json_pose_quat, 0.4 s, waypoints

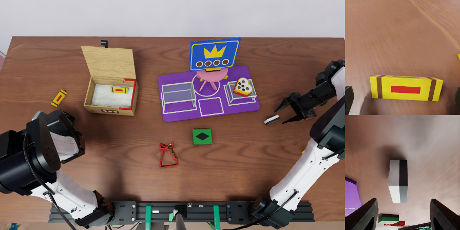R 341 -395 53, -21 48 -85, -92 -38 2, 49. L 306 507 31, 40 78 -49, 89 -45 1, 94. Camera 67 36 793, 35 -1 -94, 0 -100 1
{"right": {"position": [0.341, -0.395, 0.053], "rotation": [0.144, -0.799, 0.537, 0.231], "gripper": 0.049}, "left": {"position": [0.306, 0.507, 0.031], "rotation": [0.260, -0.732, -0.457, -0.433], "gripper": 0.094}}

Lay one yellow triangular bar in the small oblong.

{"right": {"position": [0.344, -0.389, 0.048], "rotation": [0.148, -0.802, 0.536, 0.218], "gripper": 0.048}, "left": {"position": [0.313, 0.517, 0.016], "rotation": [0.255, -0.746, -0.444, -0.425], "gripper": 0.095}}
